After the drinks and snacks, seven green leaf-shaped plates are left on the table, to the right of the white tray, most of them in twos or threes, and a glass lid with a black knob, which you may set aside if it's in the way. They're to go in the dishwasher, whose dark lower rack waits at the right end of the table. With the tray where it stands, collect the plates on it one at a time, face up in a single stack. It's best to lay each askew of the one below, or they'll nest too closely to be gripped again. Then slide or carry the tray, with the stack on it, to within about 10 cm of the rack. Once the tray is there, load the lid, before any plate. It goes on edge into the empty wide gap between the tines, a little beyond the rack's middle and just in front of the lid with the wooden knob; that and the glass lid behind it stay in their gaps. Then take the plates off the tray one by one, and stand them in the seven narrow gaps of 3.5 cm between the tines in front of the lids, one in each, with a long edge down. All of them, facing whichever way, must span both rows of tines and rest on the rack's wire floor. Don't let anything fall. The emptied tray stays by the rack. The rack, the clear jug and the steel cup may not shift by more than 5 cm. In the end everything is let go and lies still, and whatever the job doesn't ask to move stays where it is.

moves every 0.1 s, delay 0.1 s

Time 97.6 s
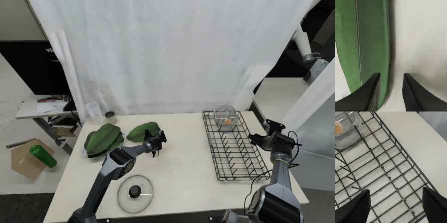C546 R620664352529583548586500449062 L471724393472576558533565431026

L503496505
L503497504
L502499502
hold
hold
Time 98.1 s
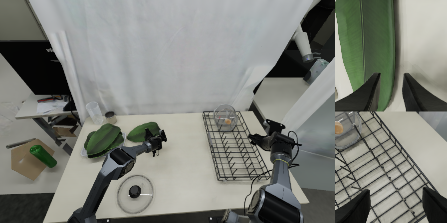C546 R620664352529583548586500449062 L472723394473575560532566432026

hold
L500505501
L499509502
L498512503
L497513504
L496509507
L495506509
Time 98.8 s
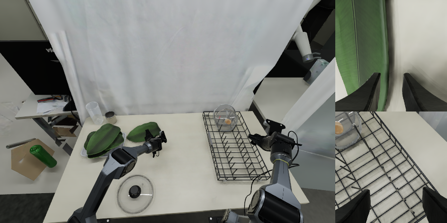C546 R620664352529583548586500449062 L472726395473575560531566432026

L495503510
L493503510
L494503509
L494503507
L496505504
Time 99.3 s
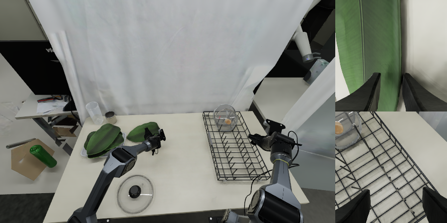C546 R620664352529583548586500449062 L470727399473574561531567433026

L498507501
L499508499498499499474
L498510498498499500474
L498508498498499500487
L498506498499499500494
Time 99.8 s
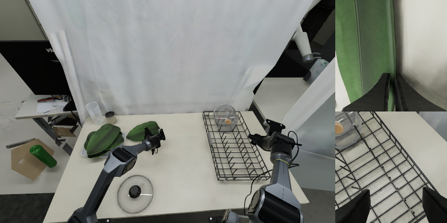C546 R620664352529583548586500449062 L470728401473574561531567432006

L498499498499499500494
L498492497499499500494
L496482500
L495473502
L493461506
L492454508
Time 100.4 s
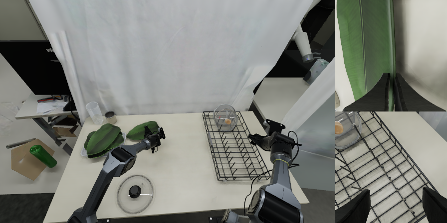C546 R620664352529583548586500449062 L469723402473575561531567432004

L493450505
L495450501
L497455498
L498455498
L499465499
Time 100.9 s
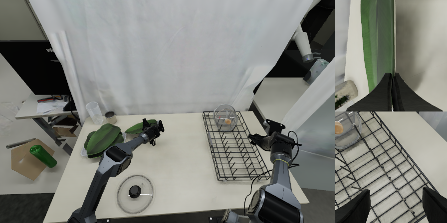C546 R620664352529583549586500449062 L468709403472575559531566431002

L499476500
L500484500
L500487499
L500487500
L500488500
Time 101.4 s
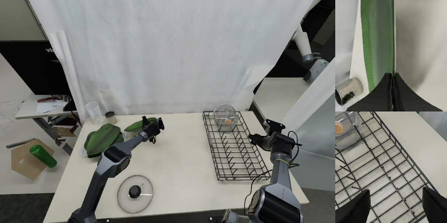C546 R620664352529583549586500449062 L467705403472575559531566431002

L500489500
L500491500
L500495500
hold
hold
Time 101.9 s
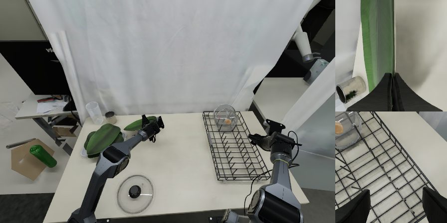C546 R620664352529583549586500449062 L467702403472575560532566432002

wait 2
L494498497498506505498
L487494494497512511498
L469487484493521518498
L454481479491527523498
L440476474492525517498
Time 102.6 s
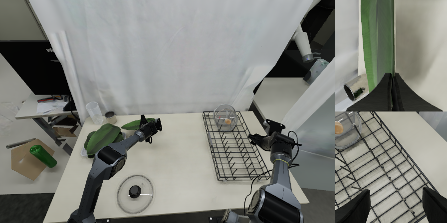C546 R620664352529583549586500449062 L460698398472576559510563423002

L434474471494521509498
L432477469498513499498
L433480467501507493498
L433485468505503490498
L433488469508500488498
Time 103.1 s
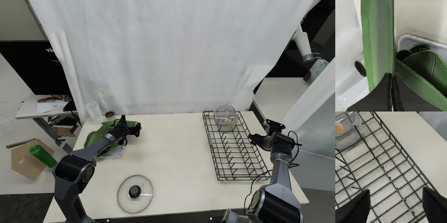C546 R620664352529583549586500449062 L433687386480577560494561421002

L434498472512498489498
L435506474515497490498
L457524484511500492498
L477537493506503493498
L496537500502504494498
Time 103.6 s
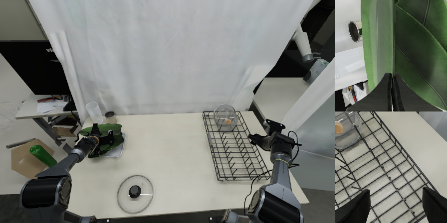C546 R620664352529583549586500449062 L406689373486570570505571430002

L503535502500504494498
L504528501499503495498
L503523500499503496498
L503521500499502496514
L504520500499502496508
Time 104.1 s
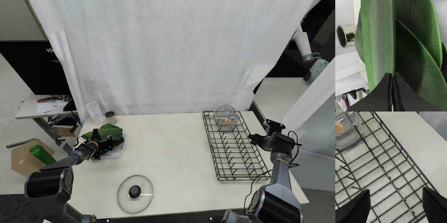C546 R620664352529583549586500449062 L406698374492571570505571430005

L504522500499501497514
L503526498498501497508
L502526498498500498514
L501525498499499498509
L501520498499499499512
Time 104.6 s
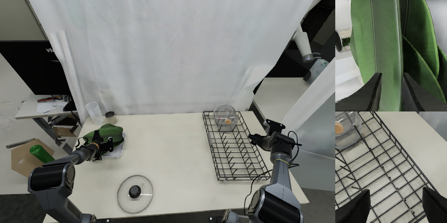C546 R620664352529583549586500449062 L407702375494570571505571430025

L501516497499499499508
L502513496
L502513495
L502513495498499498500
L502513495498499498500
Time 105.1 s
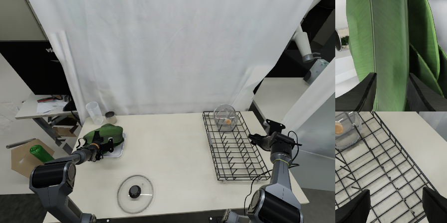C546 R620664352529583549586500449062 L406704375493569572505572431035

L502511496
L501508497
L501505498
L501502499
hold
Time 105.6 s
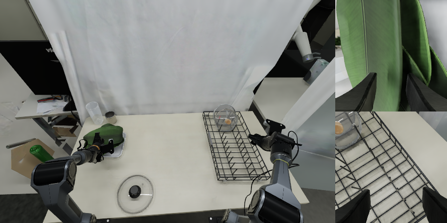C546 R620664352529583549586500449062 L406706374493570571506571430035

hold
L502495492
L502489485
L504481475500494495500
L505475469501490491500
L506479472502480480500
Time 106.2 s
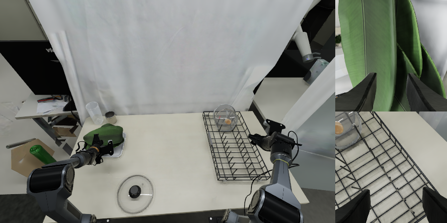C546 R620664352529583549586500449062 L408702368493570571513571431035

L506486477503472471500
L507494483503467465500
L507497485503465462500
L507499488503465461500
L507499490503464461500
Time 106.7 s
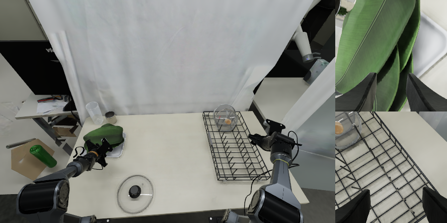C546 R620664352529583549586500449062 L410700361493570571563558448035

L507500491503465461496
L507500492503465462500
L507501493502464461500
L507501495503465461500
L507501495503465461500
